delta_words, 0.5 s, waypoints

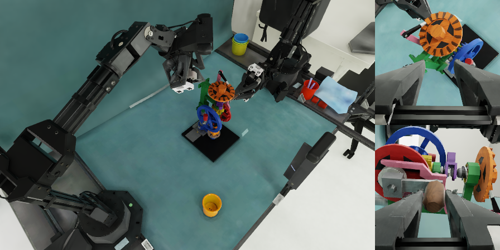R 164 624 601, -72 0 -69, 9 -99 -9, 21. L 32 444 505, 59 76 28, -1 36 -93, 31. Camera 824, 0 80 60, 100 0 0

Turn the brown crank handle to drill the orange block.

R right 30 down 38 near 36 tipaway 0 close 11 L right 0 close 1
